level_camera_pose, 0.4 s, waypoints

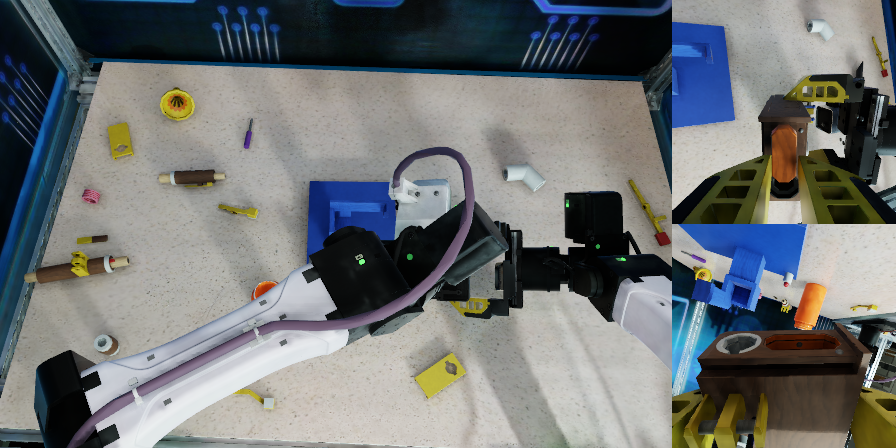R 168 672 250, -93 34 14, -2 33 -95, 76. L 126 597 233, 37 80 47, 93 -35 -14, 15. Camera 826, 1 90 43, 100 -1 0
R542668312407534514498533405076 L531649308537580547593465486015

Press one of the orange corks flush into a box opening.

R542668312407534514498533405035 L532650309537580547593465486000
